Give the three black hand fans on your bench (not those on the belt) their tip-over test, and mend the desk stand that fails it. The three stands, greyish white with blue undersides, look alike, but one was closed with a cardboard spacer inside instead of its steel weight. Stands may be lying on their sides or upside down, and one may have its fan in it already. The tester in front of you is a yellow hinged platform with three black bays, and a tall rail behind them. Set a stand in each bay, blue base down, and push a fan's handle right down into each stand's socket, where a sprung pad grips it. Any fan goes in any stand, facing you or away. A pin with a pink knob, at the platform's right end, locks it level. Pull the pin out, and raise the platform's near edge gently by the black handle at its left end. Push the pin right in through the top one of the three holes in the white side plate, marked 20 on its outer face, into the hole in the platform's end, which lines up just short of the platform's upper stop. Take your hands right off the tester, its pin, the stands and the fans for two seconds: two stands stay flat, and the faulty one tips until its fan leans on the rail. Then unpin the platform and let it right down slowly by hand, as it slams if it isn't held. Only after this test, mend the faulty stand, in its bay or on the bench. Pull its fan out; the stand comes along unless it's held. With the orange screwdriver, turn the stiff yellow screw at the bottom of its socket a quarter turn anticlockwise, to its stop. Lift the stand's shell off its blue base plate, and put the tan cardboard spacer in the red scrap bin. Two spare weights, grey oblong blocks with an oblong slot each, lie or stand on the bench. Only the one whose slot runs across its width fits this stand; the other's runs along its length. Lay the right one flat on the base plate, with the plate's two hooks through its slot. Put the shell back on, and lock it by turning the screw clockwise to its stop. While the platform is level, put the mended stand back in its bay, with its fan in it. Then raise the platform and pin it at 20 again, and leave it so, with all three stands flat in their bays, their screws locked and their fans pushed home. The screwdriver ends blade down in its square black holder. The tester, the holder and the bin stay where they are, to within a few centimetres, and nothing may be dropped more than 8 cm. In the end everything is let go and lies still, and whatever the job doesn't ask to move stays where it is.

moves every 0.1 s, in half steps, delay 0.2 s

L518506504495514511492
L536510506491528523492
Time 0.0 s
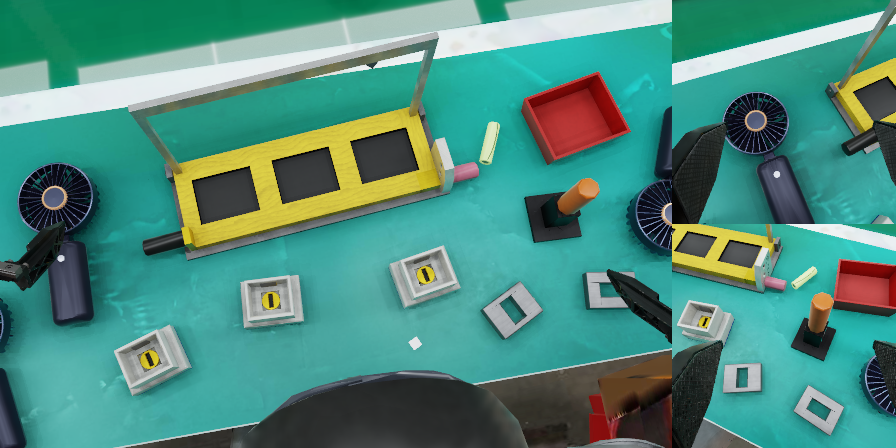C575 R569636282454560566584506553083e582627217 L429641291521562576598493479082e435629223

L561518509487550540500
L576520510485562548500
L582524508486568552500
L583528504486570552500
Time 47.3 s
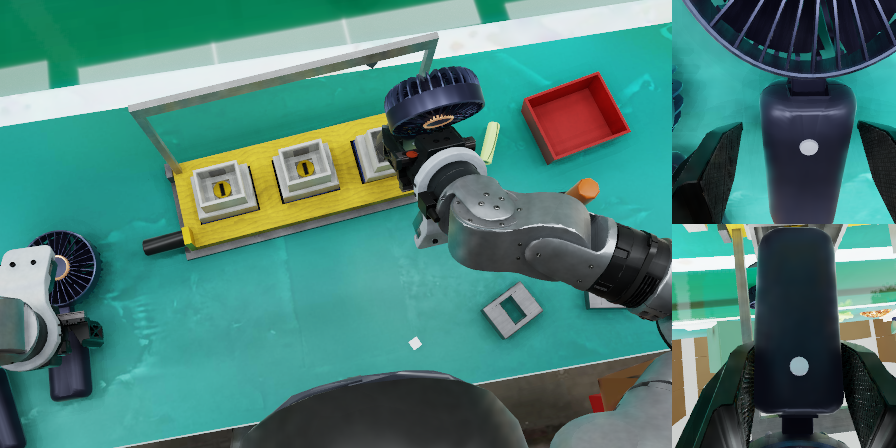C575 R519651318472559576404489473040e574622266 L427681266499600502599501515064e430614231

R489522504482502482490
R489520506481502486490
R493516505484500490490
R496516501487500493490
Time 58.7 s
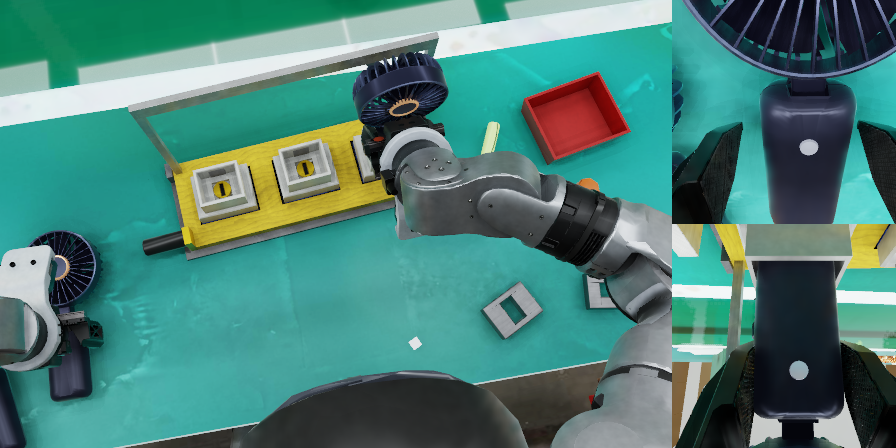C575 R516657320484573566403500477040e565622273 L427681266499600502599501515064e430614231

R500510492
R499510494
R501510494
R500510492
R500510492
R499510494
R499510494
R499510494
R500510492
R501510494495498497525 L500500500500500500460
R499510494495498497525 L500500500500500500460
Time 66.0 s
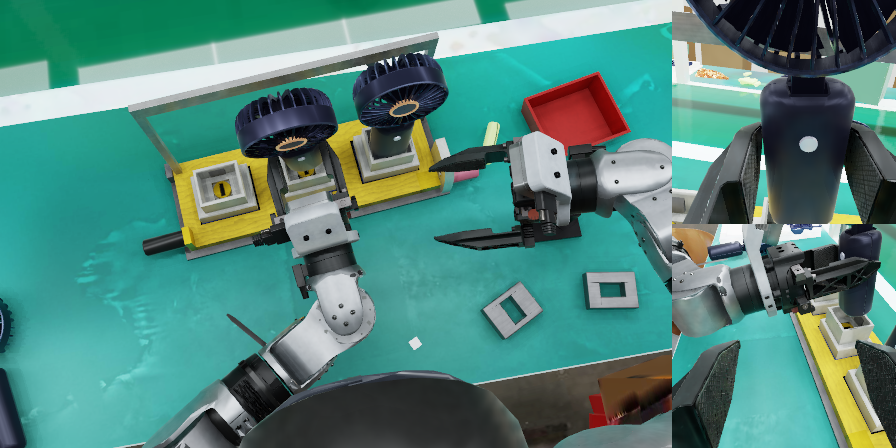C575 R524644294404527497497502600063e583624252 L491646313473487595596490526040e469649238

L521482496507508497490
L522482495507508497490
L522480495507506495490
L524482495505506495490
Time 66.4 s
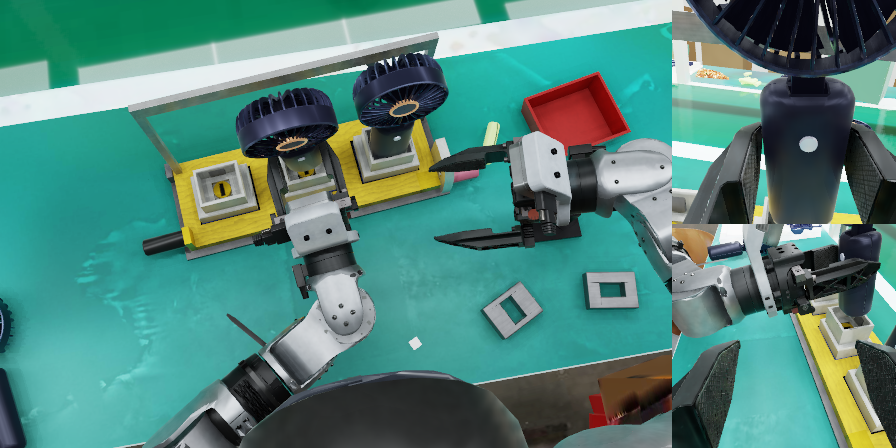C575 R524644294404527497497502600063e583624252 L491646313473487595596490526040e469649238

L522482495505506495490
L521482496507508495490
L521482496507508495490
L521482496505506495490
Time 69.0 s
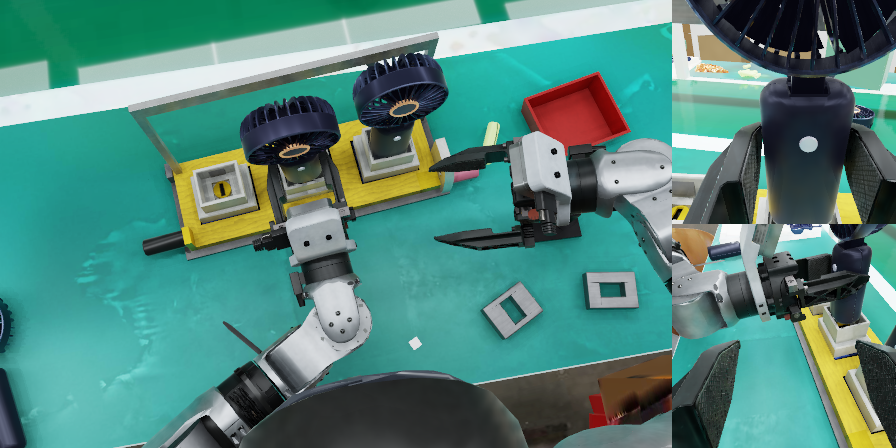C575 R524644294404527497497502600063e583624252 L491649312474492596597496525040e468650237

L526494512491506496490
L523488507495506493490
L522486503499506494490
L522486501501506494490
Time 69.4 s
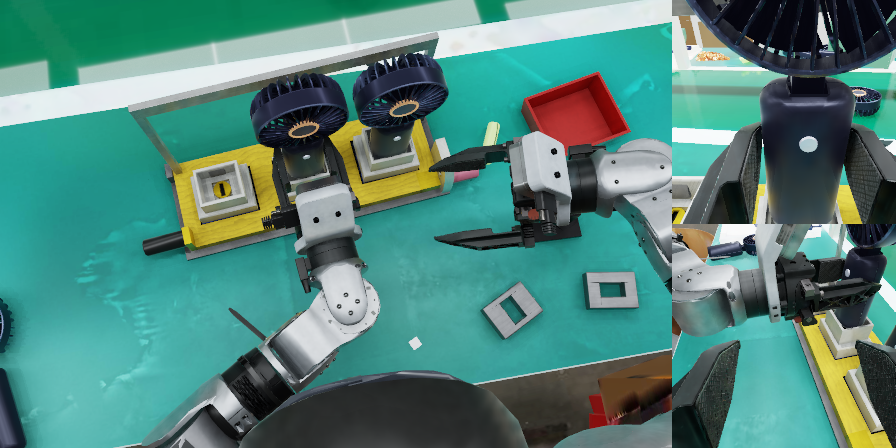C575 R524644294404527497497502600063e583624252 L492651315473501596596502526040e469649240

L523486499503506495490
L523484499503506495490
L523486497505506495490
L523484497505506495490
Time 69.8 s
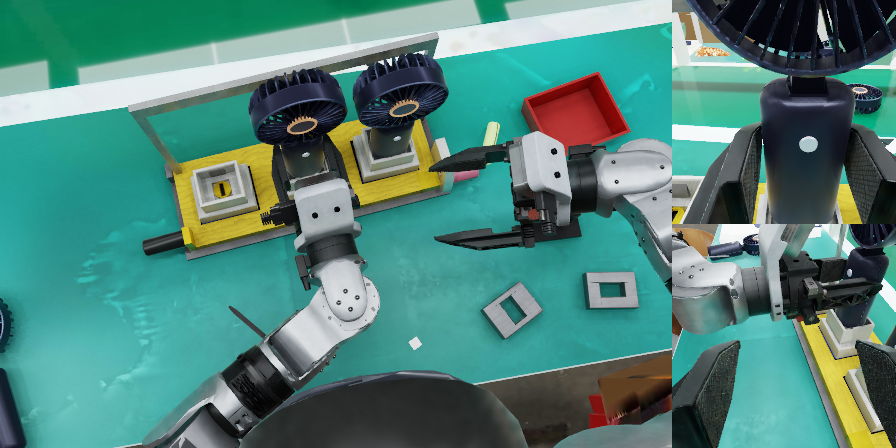C575 R524644294404527497497502600063e583624252 L492651315473502596596501527040e469649240

L523484497505506495490
L525484497505508497490
L523486497505508497490
L523484497505508497490
L523484497505506497490
L523484497505506497490
L523484497505506495490
L521496496501506496490
L520506494497506497490
L518516492492506498490
L516524491490504500490
L516534491490504500490
L518544492490504500490
L518538492492506500490
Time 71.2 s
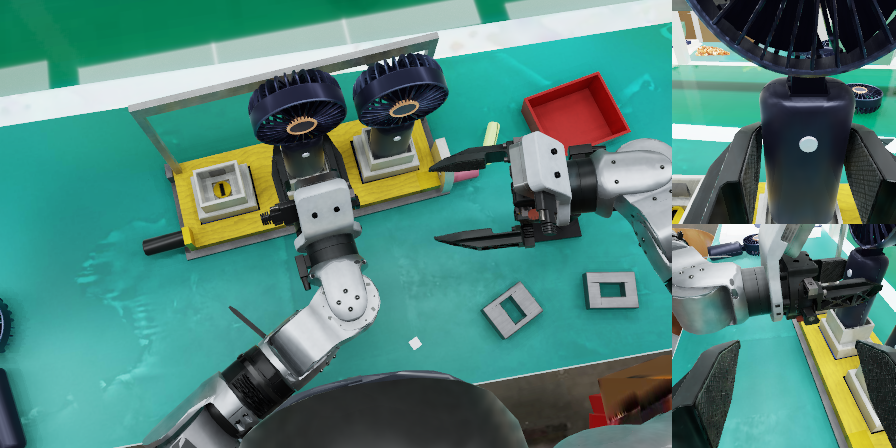C575 R524644294404527497497502600063e583624252 L492651315473503596596501527040e470649240

L518522492494506499490
L520516492496506501490
L520516492494506501490
L524496495502508500490
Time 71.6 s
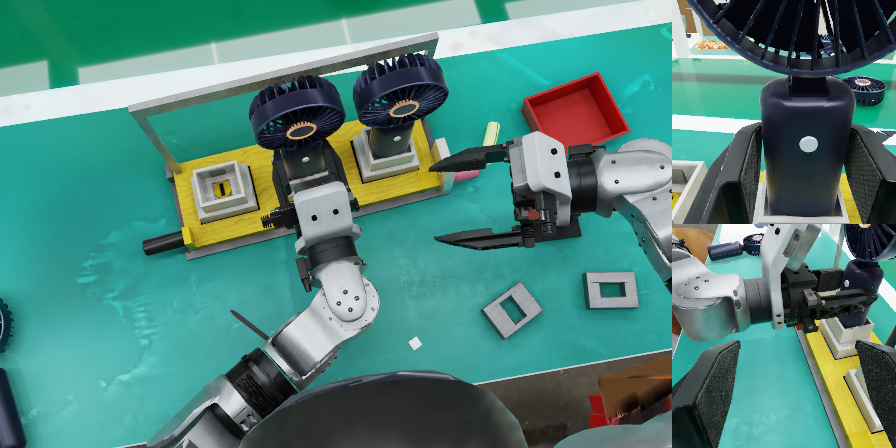C575 R524644294404527497497502600063e583624252 L492654315472504596596500528040e470649239

L527474498509508498490
L525476497509508498490
L525480497507508497490
L525480497507508497490
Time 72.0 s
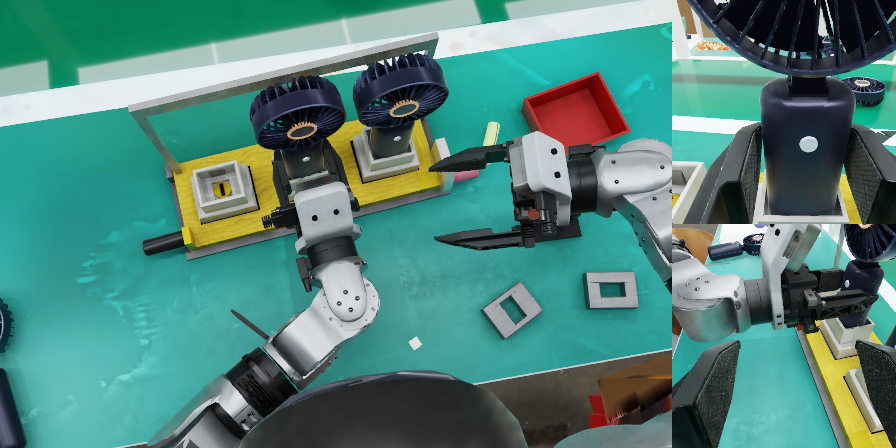C575 R524644294404527497497502600063e583624252 L492654316473503596596501527040e470649240

L523480497507508497490
L525480497507508497490
L523480497507508497490
L523480497507506497490
L523480497507506497490
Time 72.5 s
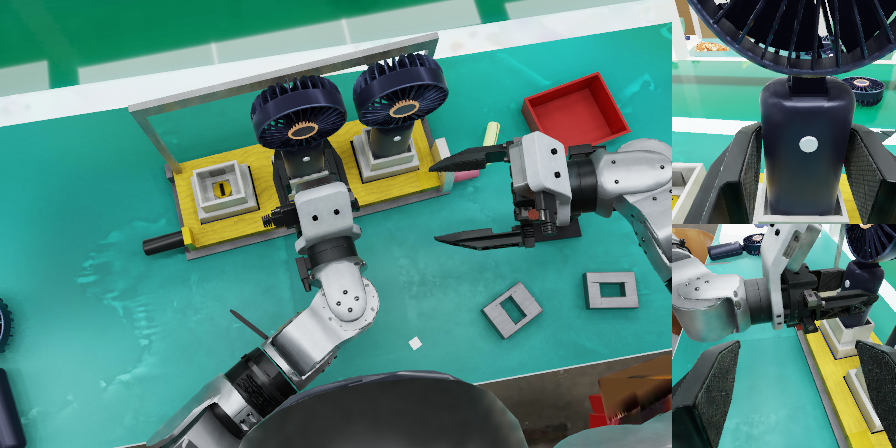C575 R524644294404527497497502600063e583624252 L492654316473503596596501527040e470649240

L523480497507506495490
L525480497507506495490
L525480497507506495490
L525480497507506495490
L525480497507508497490
L525480497507508497490
L519482498507506497490
L517482498505506495490
L517482498505506497490
L517482498505506497524
L516482500507504495524
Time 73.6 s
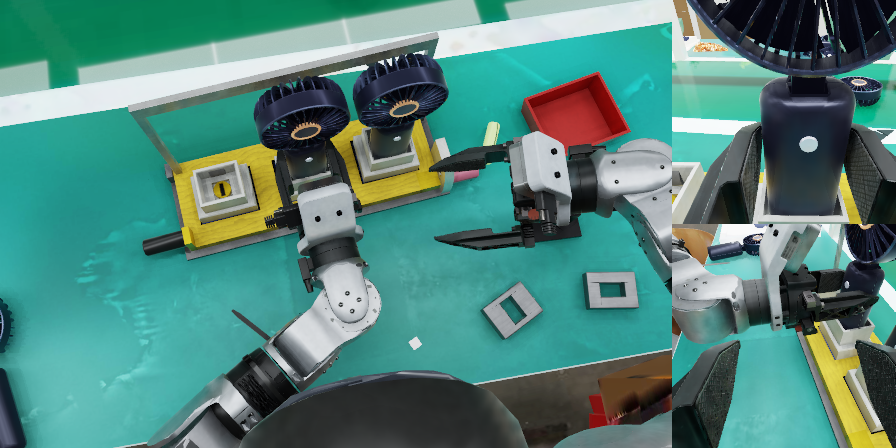C575 R524644294404527497497502600063e583624252 L493654315474503596596501526040e470649240

L516484500507504495521
L515490499
L513492499
L515492499
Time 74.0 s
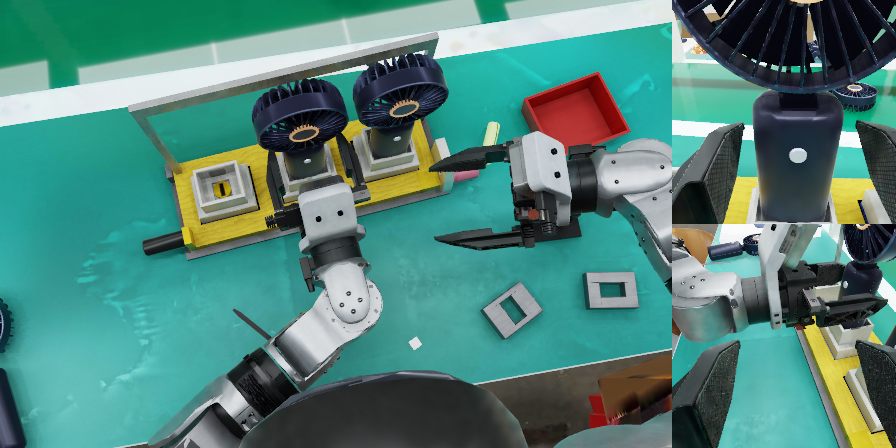C575 R524644294404527497497502600063e583624252 L493653315474502597597499526063e471649240

L515492499
L512490472500502502500
L510490445495498503500
L499496422491512496500
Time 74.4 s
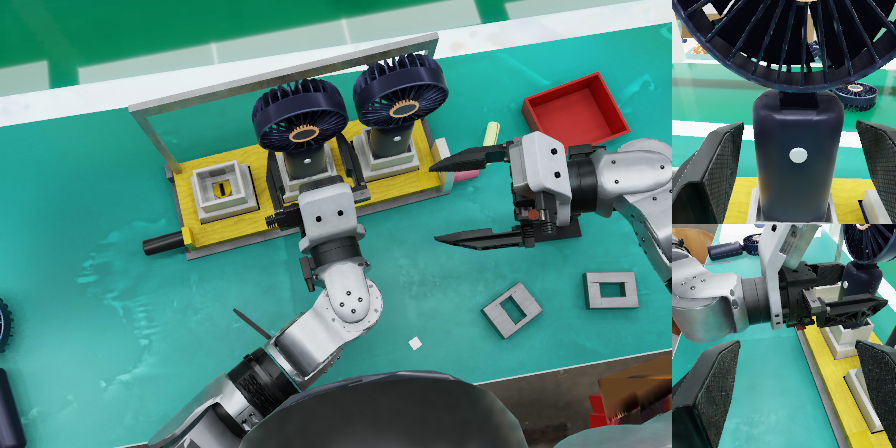C575 R524644294404527497497502600063e583624252 L493653315474502597597500526063e470649239

L490498416488528489500
L452510422477540483500
L429514431469544475500
L400514453460538477500
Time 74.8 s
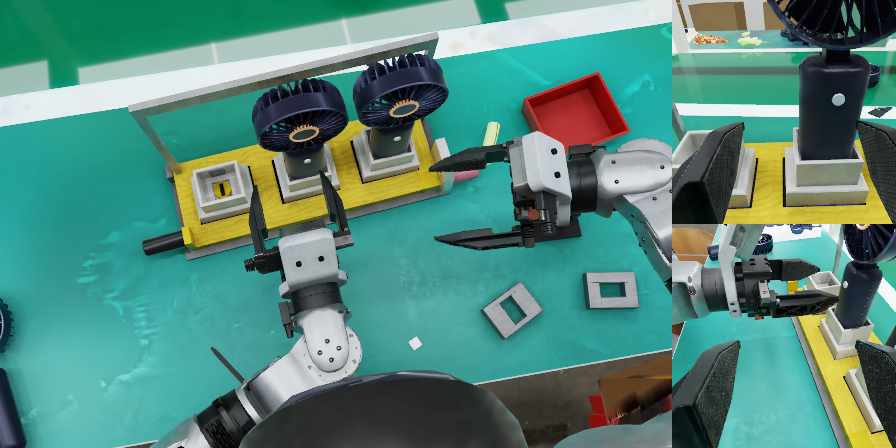C575 R524644294404527497497502600063e583624252 L489655303480509598598502519063e460648229

L394508471457532474500e390390441
L383508484451522479500e412376462
L379508490449516483500
L372508488441508489500
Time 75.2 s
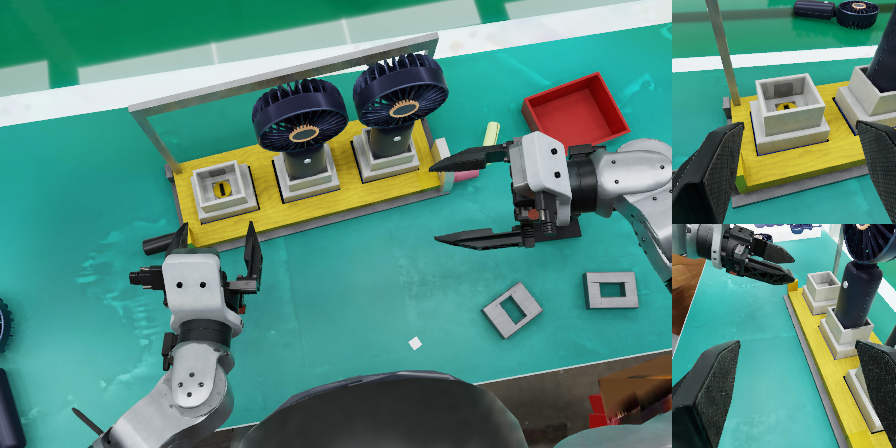C575 R524644294404527497497502600063e583624252 L469660294502537593600497499063e438632218

L363514478434502492500
L364508458430494491500
L365500442430488491500
L376490422434482492500
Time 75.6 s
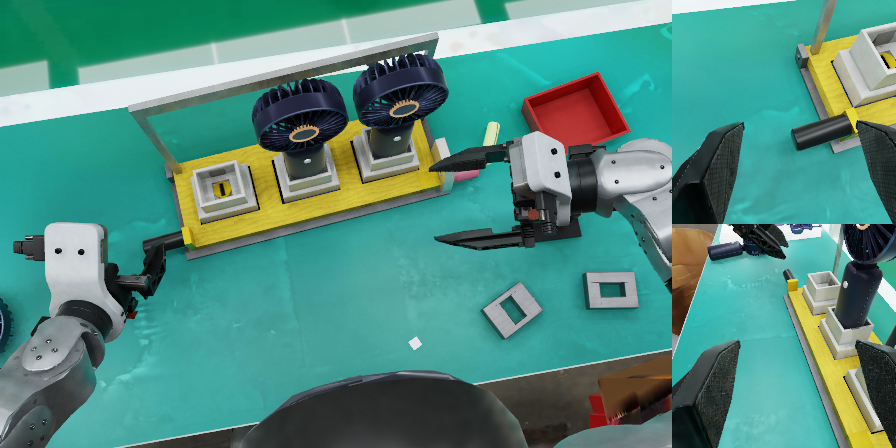C575 R524644294404527497497502600063e583624252 L445663290509568573600493495063e429608218

L384486405436476492500
L392492386438472495500
L399496384442468495500
L404510379443466500500
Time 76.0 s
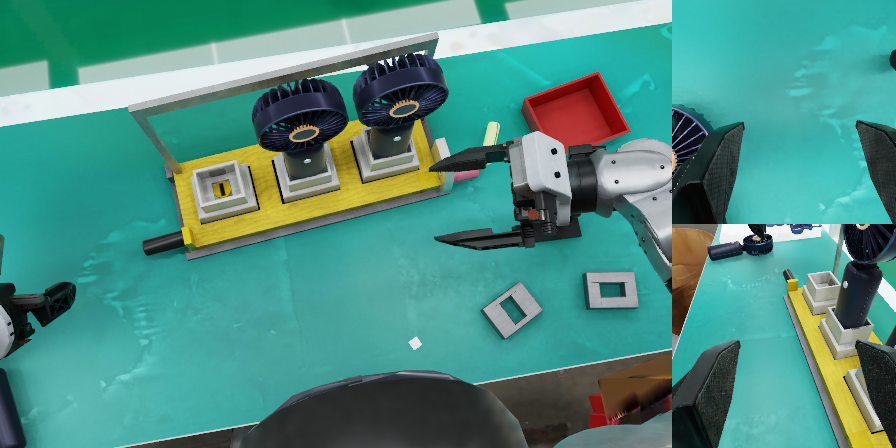C575 R524644294404527497497502600063e583624252 L425662276508591541599489507063e430596221

L414524379442462502500
L437538402451468501500
L459546425459472499500
L474530449473482502500
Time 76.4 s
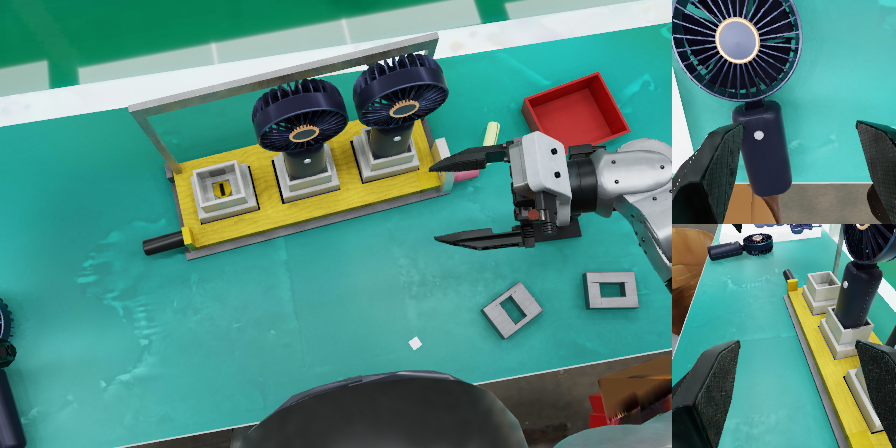C575 R524644294404527497497502600063e583624252 L412665259506599513596490527063e429600222

L481512465485488505500
L486498481493494505500
L490496490
L491494494
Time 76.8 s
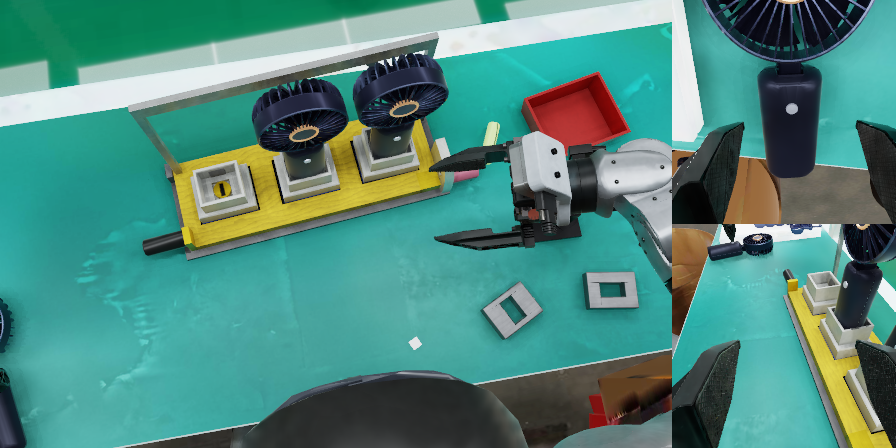C575 R524644294404527497497502600063e583624252 L409670252506600499593494536063e428606225

L492496492
L492496492
L493496494
L493496494
L493496494
L493496494
L493496494
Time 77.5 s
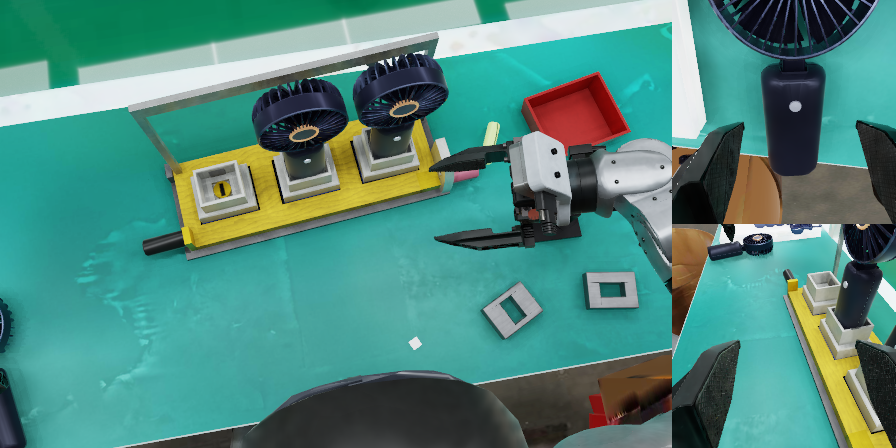C575 R524644294404527497497502600063e583624252 L409670251506600499593495536063e428606225

L493496496
L493496496
L493496496
L495496495
L495496495
L495496495
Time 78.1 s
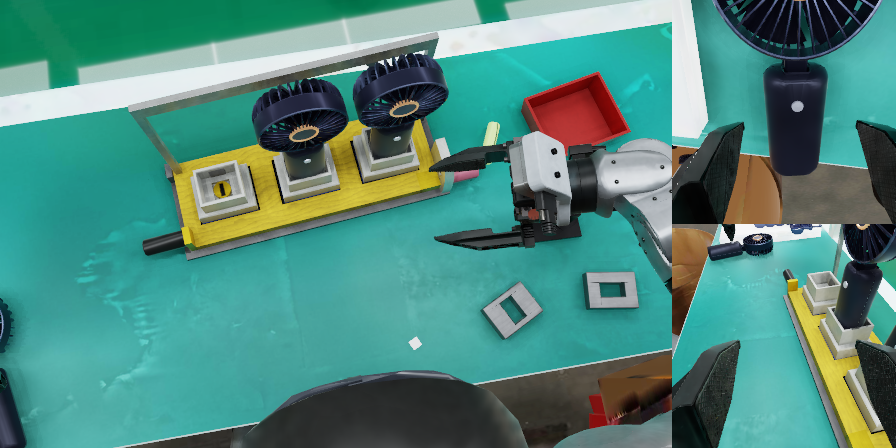C575 R524644294404527497497502600063e583624252 L408670251506600499593495536063e428606225

L495496495
L495496495
L495496497
L495496497
L497514497
L498534500
L497548497
L495552497
L492540492
L492528492
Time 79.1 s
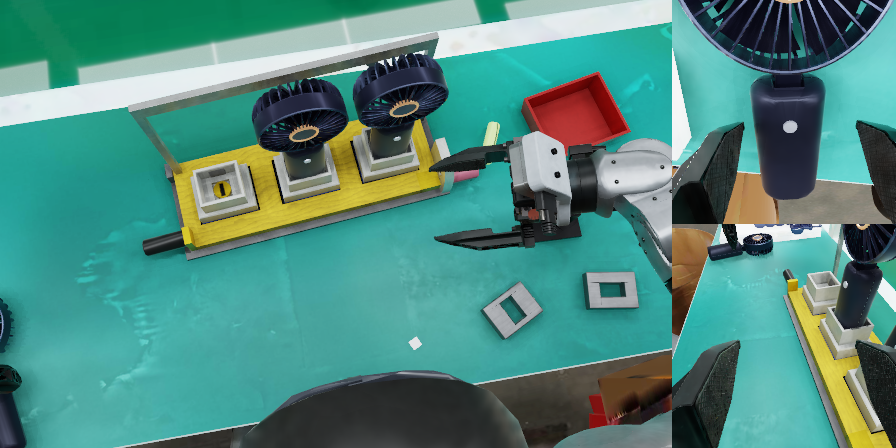C575 R524644294404527497497502600063e583624252 L410676252507600499593494536063e429610226

L489510494
L492506492
L493500492
L495500495
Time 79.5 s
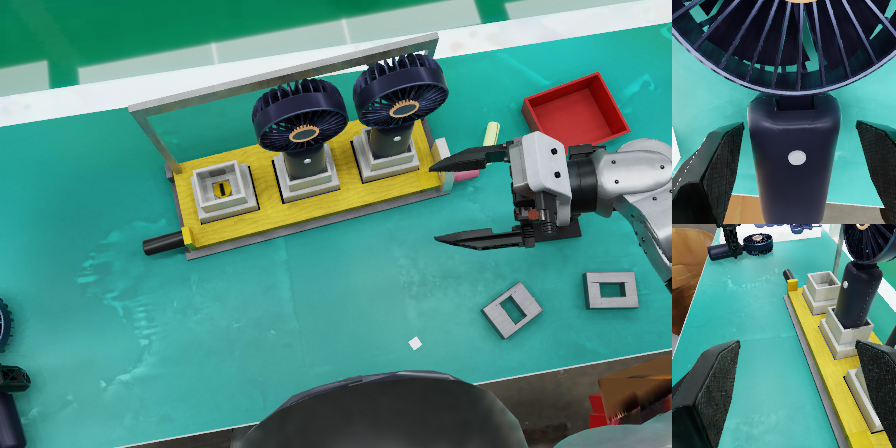C575 R524644294404527497497502600063e583624252 L409681252506600499593495537063e429613226

L495498495
L495498495
L495498495
L495498495
L495498495
L495498495
L495498495
L497498495
L497500497
hold
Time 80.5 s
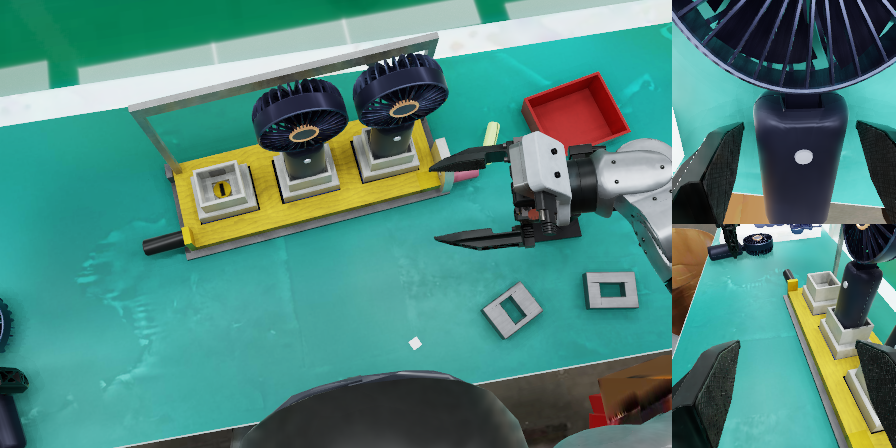C575 R524644294404527497497502600063e583624252 L409681251505600499593496537063e429613226

hold
hold
hold
hold
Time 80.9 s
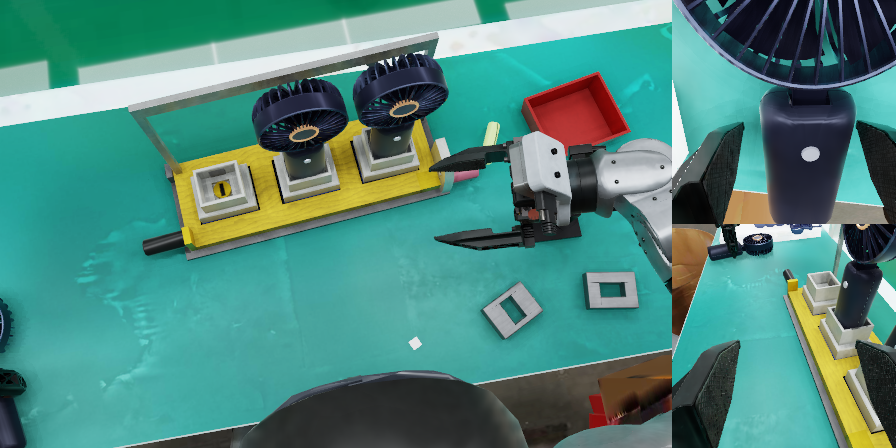C575 R524644294404527497497502600063e583624252 L408681251505600498593496537063e429613226

L502500500500500498460
L502500500500500498460
L500500500500500500460
L500500500500500500460
L500500500500500500460
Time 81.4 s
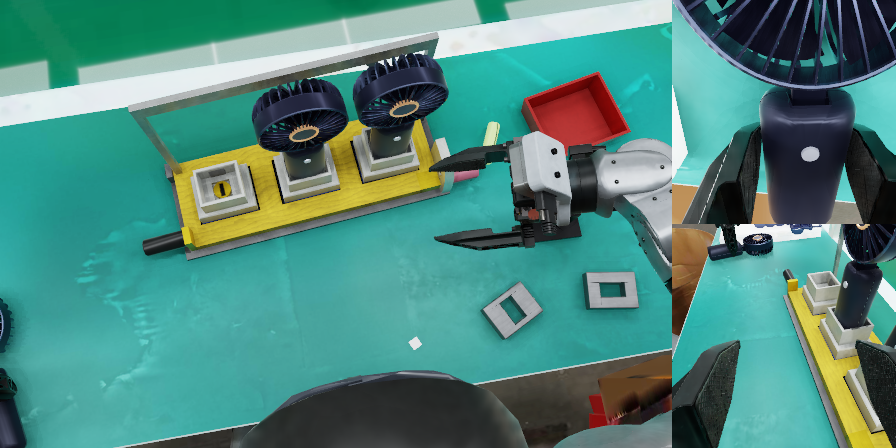C575 R524644294404527497497502600063e583624252 L408681251505600498593496537041e429613226

L502500500500500500460
L500494502
L500488502
L498474502
L496462501
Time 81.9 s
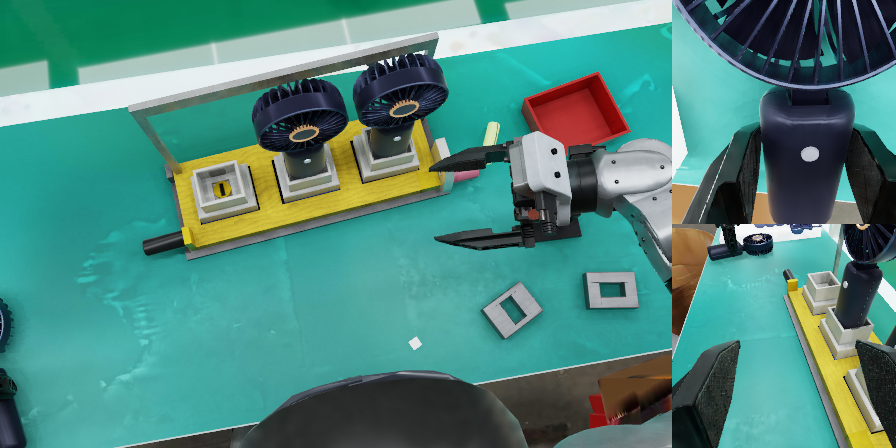C575 R524644294404527497497502600063e583624252 L408681251505600498593496538041e429612226

L501456504
L505454505
L515466536523512505490
L524476567543522511490
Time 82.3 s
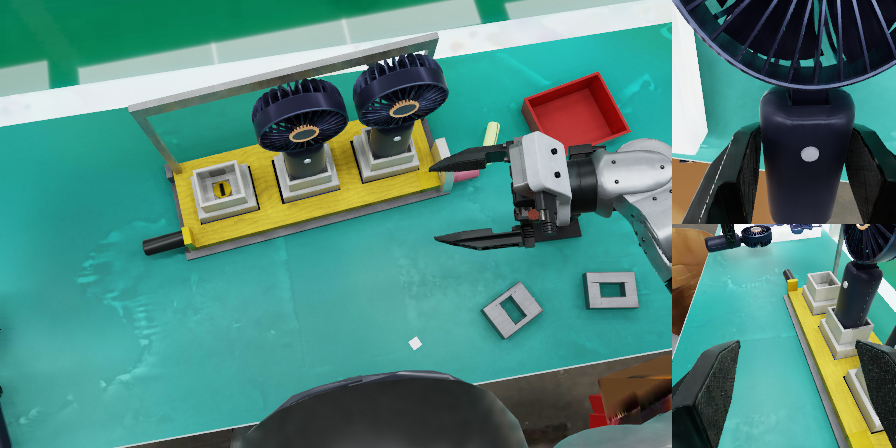C575 R524644294404527497497502600063e583624252 L407675250504600497593498538041e429609225

L550474619564528516490
L566460666578528519490
L584446670579520521490
L589434665581514522490
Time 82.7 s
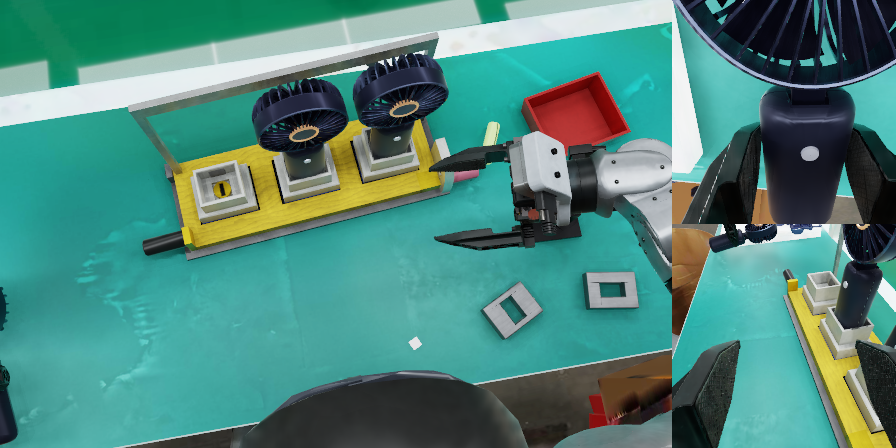C575 R524644294404527497497502600063e583624252 L411673258497599516596499526041e429605219

L602424641582506520490
L606414626584502520490
L613402603584498516490
L614396586585498515490
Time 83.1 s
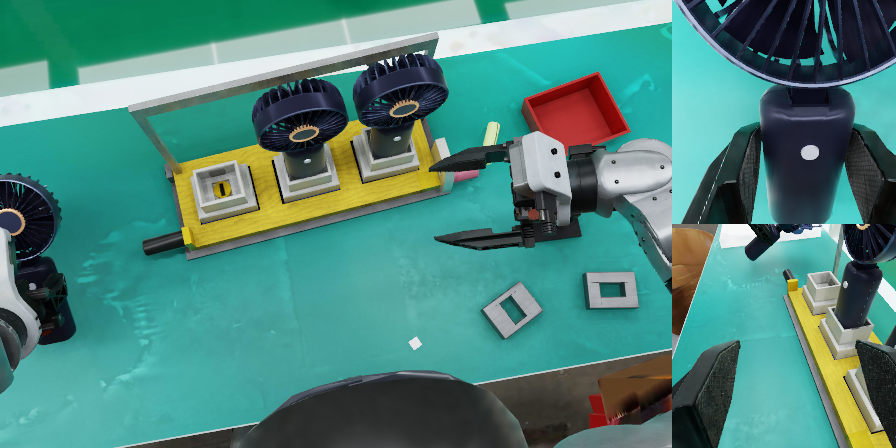C575 R524644294404527497497502600063e583624252 L426665283487581557598502518041e429610216

L622402568584498508490
L626408558583498506490e560622525
L625422548579496503490e579622532
L616430542575496502490
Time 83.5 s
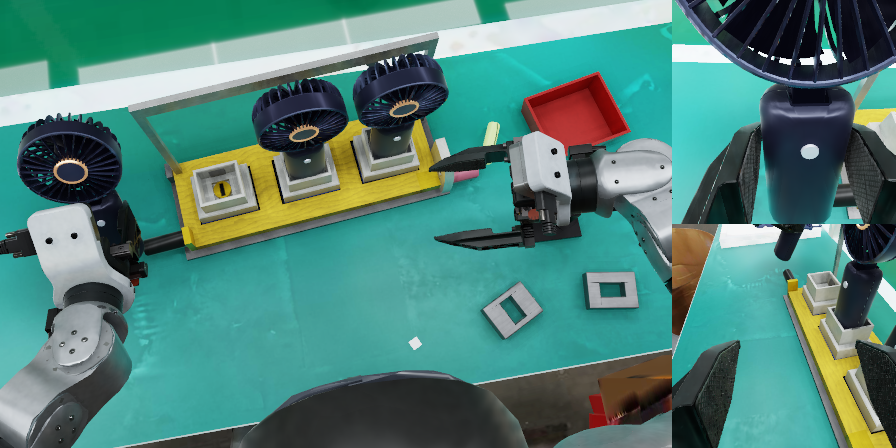C575 R524644294404527497497502600063e583624252 L446651298482545588598499521041e434626217

L590442528569494503490
L570456517561492503490
L543478507538496502490
L524494501522500503490
